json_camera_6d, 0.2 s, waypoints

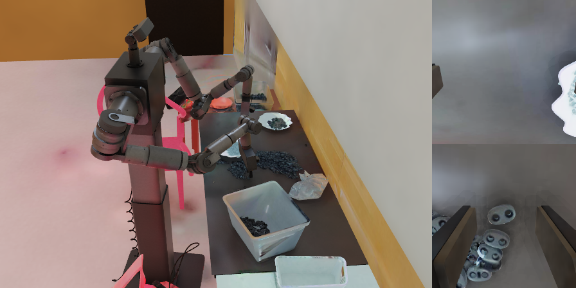R 162 139 2022, 14 80 59, 22 55 -80, 34. L 153 -130 2304, -5 82 57, -10 56 -82, 80. Camera 1294, 0 -83 -56
{"right": {"position": [0.162, 0.139, 2.022], "rotation": [0.966, -0.239, 0.099, 0.219, 0.552, -0.804], "gripper": 0.034}, "left": {"position": [0.153, -0.130, 2.304], "rotation": [0.994, 0.095, -0.056, -0.100, 0.564, -0.820], "gripper": 0.080}}

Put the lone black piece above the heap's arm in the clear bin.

{"right": {"position": [0.161, 0.139, 2.026], "rotation": [0.965, -0.240, 0.107, 0.226, 0.552, -0.803], "gripper": 0.035}, "left": {"position": [0.153, -0.131, 2.304], "rotation": [0.994, 0.095, -0.054, -0.099, 0.563, -0.820], "gripper": 0.080}}
